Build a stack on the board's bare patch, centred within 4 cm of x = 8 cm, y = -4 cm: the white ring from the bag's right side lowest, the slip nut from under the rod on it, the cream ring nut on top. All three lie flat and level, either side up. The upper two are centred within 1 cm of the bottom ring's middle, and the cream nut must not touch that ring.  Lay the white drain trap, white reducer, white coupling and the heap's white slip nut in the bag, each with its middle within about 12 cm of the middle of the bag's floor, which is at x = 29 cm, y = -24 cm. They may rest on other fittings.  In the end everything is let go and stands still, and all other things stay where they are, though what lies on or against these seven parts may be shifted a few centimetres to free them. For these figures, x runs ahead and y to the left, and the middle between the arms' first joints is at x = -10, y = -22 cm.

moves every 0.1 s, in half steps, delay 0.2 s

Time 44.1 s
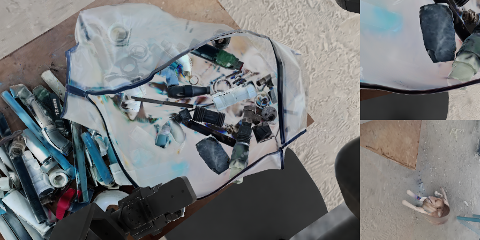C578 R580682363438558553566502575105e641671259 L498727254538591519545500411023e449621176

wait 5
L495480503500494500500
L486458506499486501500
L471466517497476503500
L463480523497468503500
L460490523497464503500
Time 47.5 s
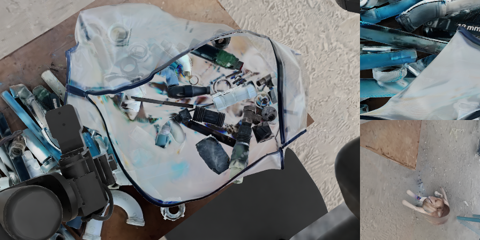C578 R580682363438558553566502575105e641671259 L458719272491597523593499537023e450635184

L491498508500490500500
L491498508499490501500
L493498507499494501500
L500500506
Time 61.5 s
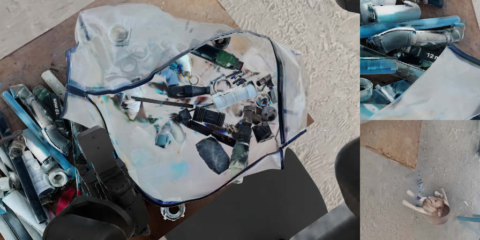C578 R580682363438558553566502575105e641671259 L451724276454578543585524547019e447629184

L500500492495506517490
L502502491497508519490e511524497
L501504487495506520490e514524496
L501506487494506519490
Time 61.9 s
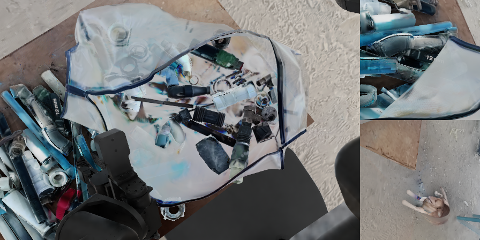C578 R580682363438558553566502575105e641671259 L451724274446573543583536543019e448632185

L501504493496506513490
L503504494497502506490
L503502497
hold
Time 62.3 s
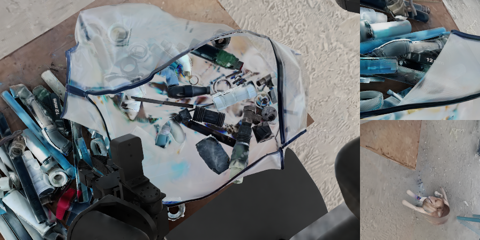C578 R580682363438558553566502575105e641671259 L451724273440567543580547538019e450636185

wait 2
L501504499
L500508497
L500512497
L500508500
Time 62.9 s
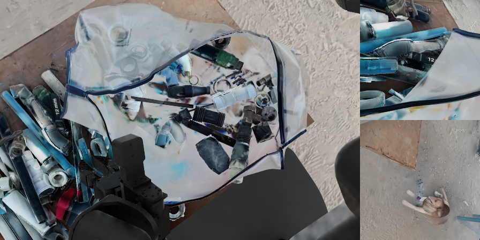C578 R580682363438558553566502575105e641671259 L451725272439567543579547538019e450637186

L501504501
L501504501
L501502501501500499514
L500502500501500499508
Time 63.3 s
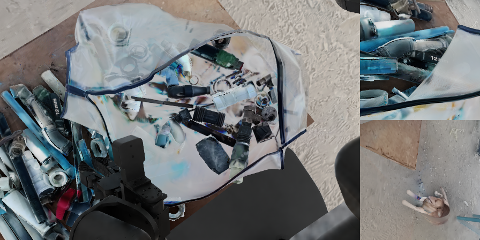C578 R580682363438558553566502575105e641671259 L451726272439567542579548538019e451637186

L501500499500500500506
L499500499
hold
hold
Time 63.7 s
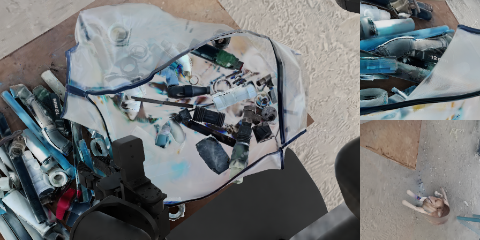C578 R580682363438558553566502575105e641671259 L451726272440567543579547538026e451637186

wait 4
L500498500500500500510
L500496500500500500510
L500494500500500500518
L500494500500500500514
L507484495500500500509
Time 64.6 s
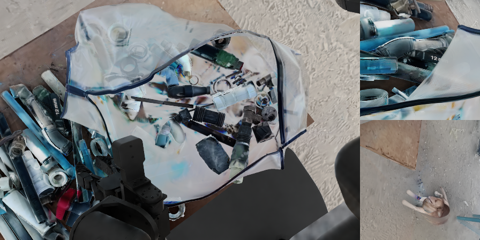C578 R580682363438558553566502575105e641671259 L451726272440567543580547538036e451637185

L515472492
L519462490503496497500
L522454490504492493500
L515468498505486486500
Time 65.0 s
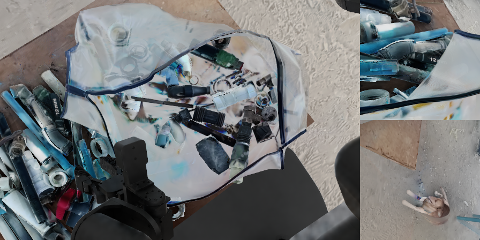C578 R580682363438558553566502575105e641671259 L453722271440568542579547539046e450635185

L509484505507480480500
L502490510509476478494
L502492510510474477494
L502494510510474477494e504502493
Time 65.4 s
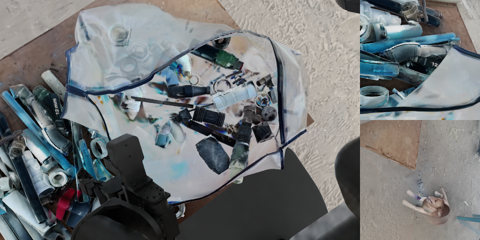C578 R580682363438558553566502575105e641671259 L456718270443573538579536549046e449633183

L500496508510474477500e504504493
L502498510509472475500
L502500510509472475500
L501498511510474477495
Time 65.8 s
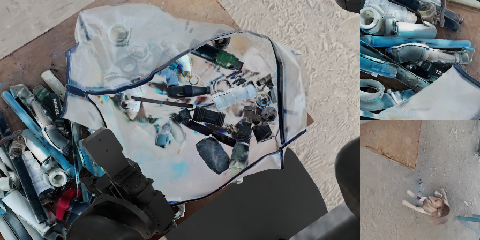C578 R580682363438558553566502575105e641671259 L457717271450581532573519566040e450632182

L500500508509474475495
L499500507507472477494
L499498510506470481500
L502500510506468481495
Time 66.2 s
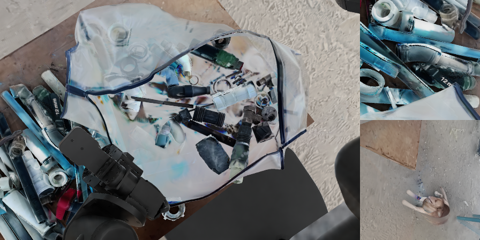C578 R580682363438558553566502575105e641671259 L458718273460587528560502580036e449632182

L503502511506468481500
L500502508505466486495
L502500510504466487500
L505502510501466487500
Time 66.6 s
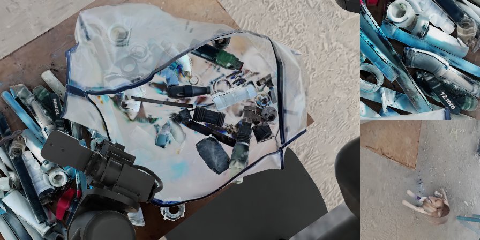C578 R580682363438558553566502575105e641671259 L458718274466591523540492591031e450635184

L502502510501464490500
L503502511500464492495
L505502510498464493500
L502500513500464494495
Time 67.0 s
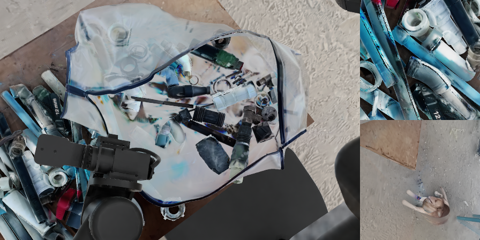C578 R580682363438558553566502575105e641671259 L458719275468594515514490598028e453642188

L502500513500464494500
L501500511497464495500
L498498511497466497500
L496496513497466497495
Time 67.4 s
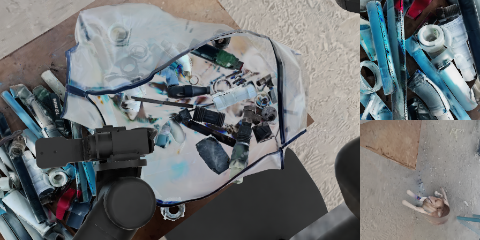C578 R580682363438558553566502575105e641671259 L460720277471596504486491599023e452645198

L501498511496466496500e485472580
L498498514497466497495
L499498516497466497500
L501500511498468496500
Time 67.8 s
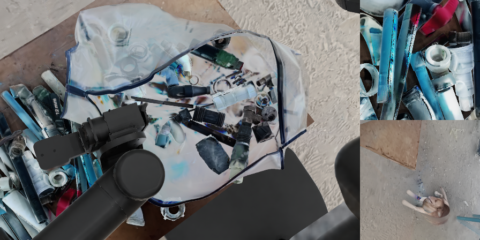C578 R580682363438558553566502575105e641671259 L460720278475597494460495592019e447639214

L499498513500470497500
L500498506499482499500e501494525
L500496506
hold
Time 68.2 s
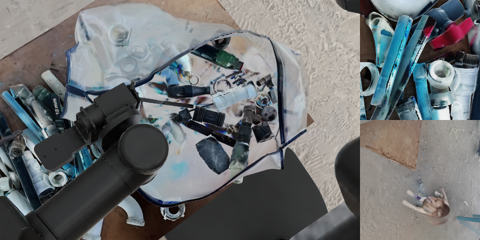C578 R580682363438558553566502575105e641671259 L460720279479597487441498581018e448638223

hold
hold
L487518494497504503500
L477532487496508504500
L481530483495504503500
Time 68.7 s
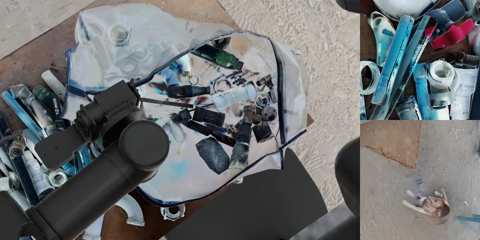C578 R580682363438558553566502575105e641671259 L459721280479597487441498581018e448638224

L491522489
L498522496e498494509
L504518498e496490513
L502506504
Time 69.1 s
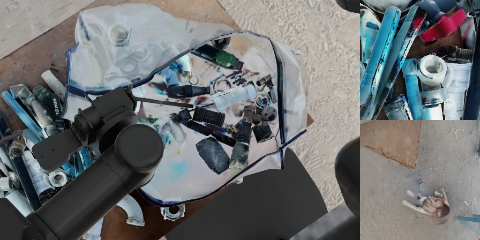C578 R580682363438558553566502575105e641671259 L456726278476596486443498582018e449639223

L506504505
L510506501
L513508501
L513508501
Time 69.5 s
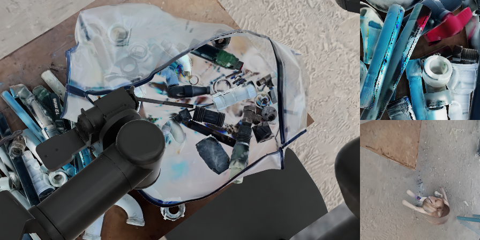C578 R580682363438558553566502575105e641671259 L457728279476596486443498582018e449638225

L506502500e498488511
L501494499e492482509
L496484499
L491484498
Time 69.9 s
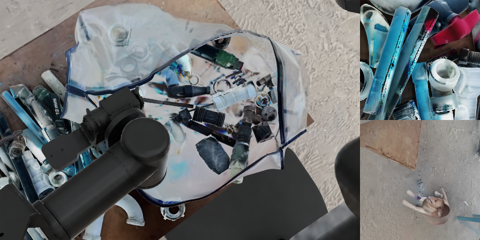C578 R580682363438558553566502575105e641671259 L459729279477596485443499582018e449638227

L493490496
L499496499
hold
hold
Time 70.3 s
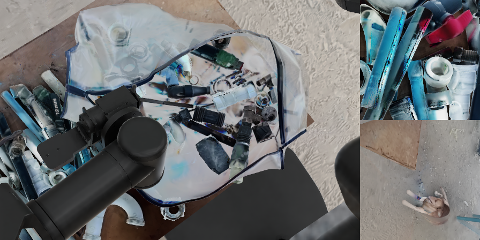C578 R580682363438558553566502575105e641671259 L458726279476596486443498582018e448636226

L500506492510494495500
L498512485522488490500
L498518482514490494500
L501518487
L500514497
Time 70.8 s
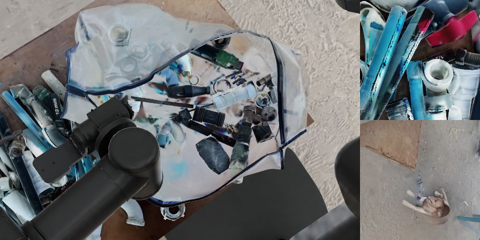C578 R580682363438558553566502575105e641671259 L457728277480598493439493579018e448638219

L500514497
L500508500
L503508500
L501510501
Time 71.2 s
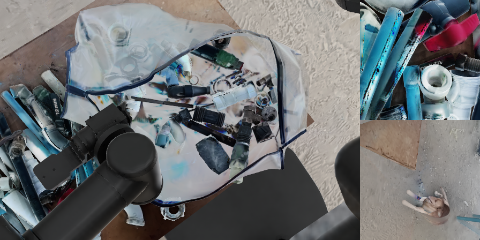C578 R580682363438558553566502575105e641671259 L457730276480598494438493578018e448640216

L503512500
L503510500
L503508500
L503508500e507514493
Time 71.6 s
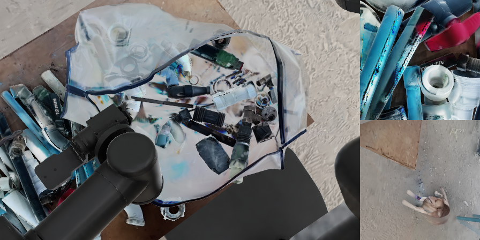C578 R580682363438558553566502575105e641671259 L457732276480598494438493578018e449641216

L501506501e507512493
L504506498
hold
hold
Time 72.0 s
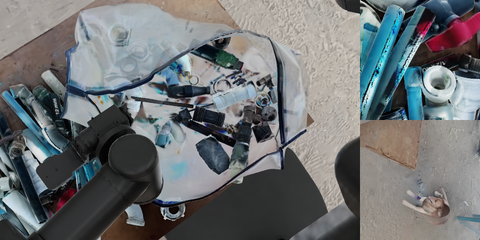C578 R580682363438558553566502575105e641671259 L457733276480598493438493578018e450643216

hold
L500502503
L499502507
L500502506501500499483
L500500503501500499483
L501502499499500499489
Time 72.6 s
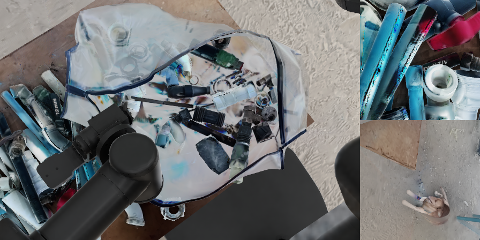C578 R580682363438558553566502575105e641671259 L457733277480598494438493578014e450643216

hold
hold
hold
L501498501
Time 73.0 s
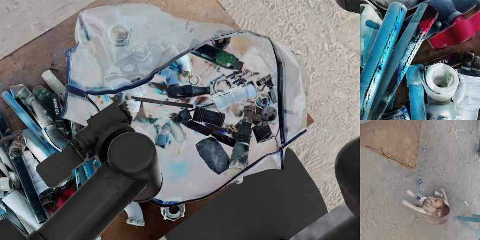C578 R580682363438558553566502575105e641671259 L457733277481598494438493578005e450643216

L504494504
L507488504
L509482505
L506478503
L507474501
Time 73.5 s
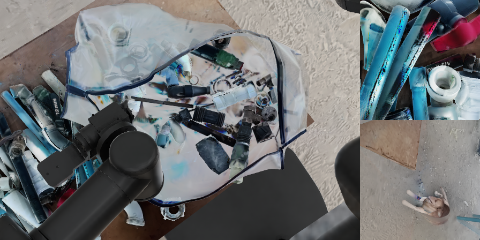C578 R580682363438558553566502575105e641671259 L458732277481598493438494579005e450642217

L507466501
L503460505
L500462508
L502466507
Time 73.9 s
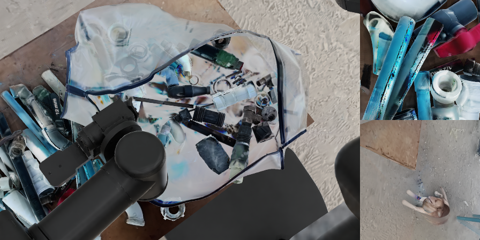C578 R580682363438558553566502575105e641671259 L461727277482598493439494579005e449640218

L499480504
L496492504
L496496502
L496496502
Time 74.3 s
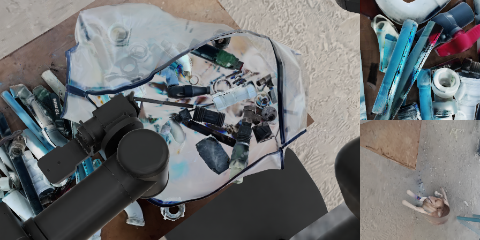C578 R580682363438558553566502575105e641671259 L462722278481598493439494579004e447637220

L496496502
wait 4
L512498511502514504497
L524496521503528508497
L533496527502536510497
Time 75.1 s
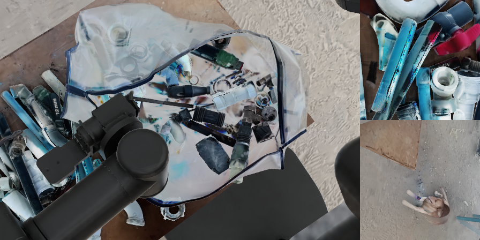C578 R580682363438558553566502575105e641671259 L461721278480598494440493579003e447637221

L533494527502536510497
L534494528502538510497
L534494528502538510497
L533496527502538510497
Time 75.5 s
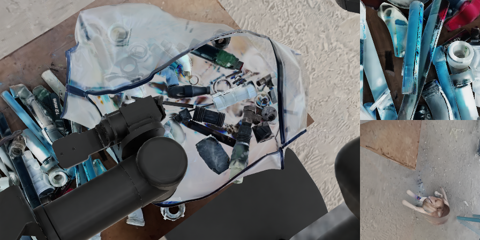C578 R580682363438558553566502575105e641671259 L467720284473596502461487591003e447635226

L531496528502538510497
L534496528502536510497
L533496529502536510497e507478541
L534498528502538510497e506478538
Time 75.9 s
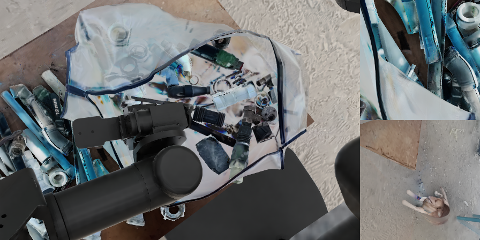C578 R580682363438558553566502575105e641671259 L473719289468594511487484598003e448632233

L531498528502538510497
L531500528502538510497
L533500529503536511497
L533500529503536511497
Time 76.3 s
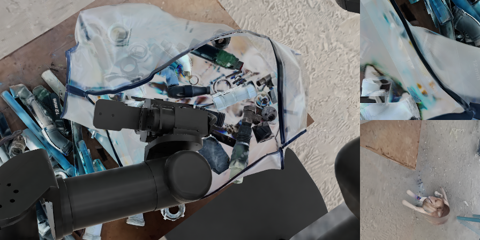C578 R580682363438558553566502575105e641671259 L480719295466591522515482597003e449628239

L530502529502536510497
L529504531502536510497
L529504531503536511497
L530504529503536511497
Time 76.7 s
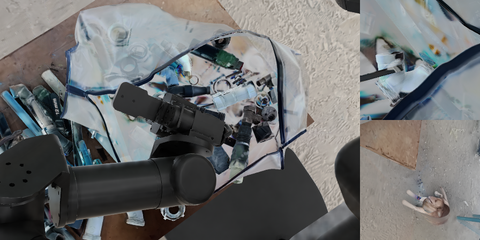C578 R580682363438558553566502575105e641671259 L487719302466588533541482589003e451625245

L528504528502536510497
L528504528502538510497
L527504530503536511497
L527506530502536513497
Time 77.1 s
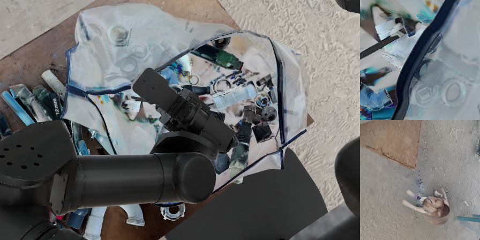C578 R580682363438558553566502575105e641671259 L493719308470585544564484575003e453622250

L529506531502536513497
L529504531503536511497
L530506529502536510497e506490511
L527506530502536510497e506492511
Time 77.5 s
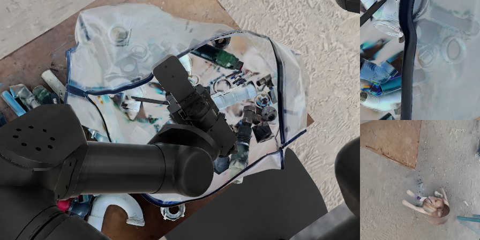C578 R580682363438558553566502575105e641671259 L499720314476582552583488555003e455619255

L527506532505536510497
L530508532503536511497
L530512532502536513497
L529522534502530510497e516510515
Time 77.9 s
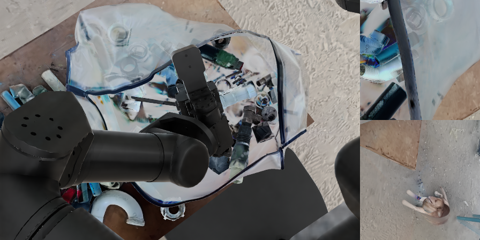C578 R580682363438558553566502575105e641671259 L506722320486579559595494531003e457616258

L523530528502522507497e512524505
L520528520500514503497
L513526512499506501497
L509526508
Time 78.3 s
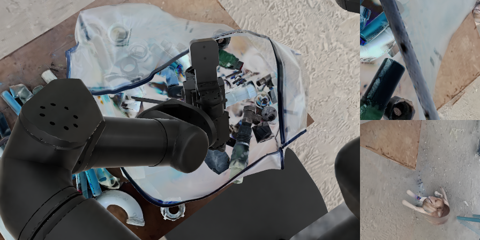C578 R580682363438558553566502575105e641671259 L511726326493578563599500512003e460618261

L506526503e499534489
L506520503e495532485
L503514500
L504510501
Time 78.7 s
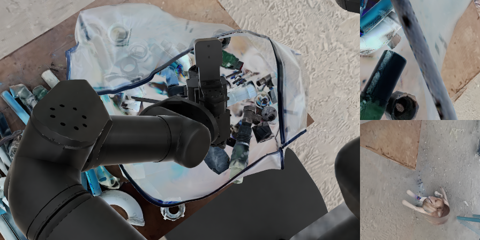C578 R580682363438558553566502575105e641671259 L512730328494578563600500510003e462622261

L503512500
L504512498
L506512500e496520486
L503512500e495522485
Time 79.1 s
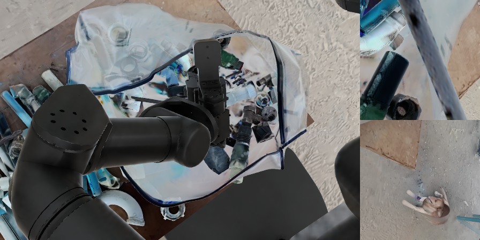C578 R580682363438558553566502575105e641671259 L512732328493578562599500511003e462624260

L501510499
L503506497500500500514
L501504499500502500511
L501502499500500500509
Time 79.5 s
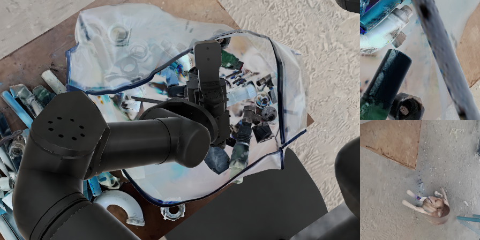C578 R580682363438558553566502575105e641671259 L512734328493578563599500510004e462627259

hold
hold
hold
hold
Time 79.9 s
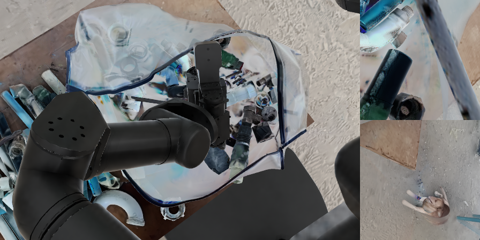C578 R580682363438558553566502575105e641671259 L512734328493578563599500510013e461627258

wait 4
L499476489
L499452477
L478450470500496497507
L460460464500494494507e452478449
L445474459498492496512e450484436
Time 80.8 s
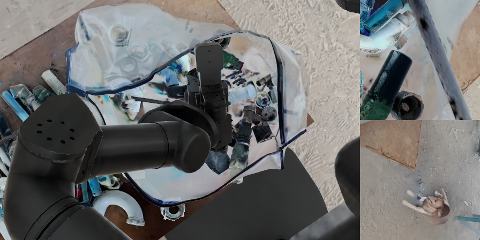C578 R580682363438558553566502575105e641671259 L512729325493578563599500511014e458624256

L444478461498490496509
L445478462498490493512
L444480461498490493509
L442480459498490496513
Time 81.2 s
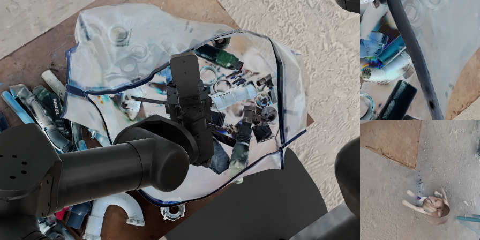C578 R580682363438558553566502575105e641671259 L502723317493579561598496517026e449620244

L444480461498490496509e469484424
L444480461498490496513e473486417
L443480462500490494509
L444482461498490493513
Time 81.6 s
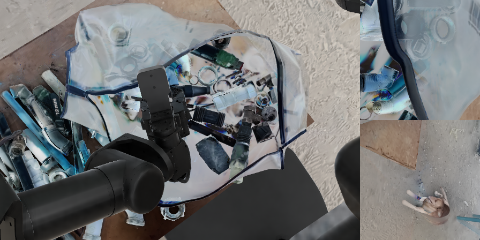C578 R580682363438558553566502575105e641671259 L490719309491580560597493524040e443616230

L442486459497490495509
L444488458498490496507
L442490456498490496500e496492411
L444494455497490495500e503498409
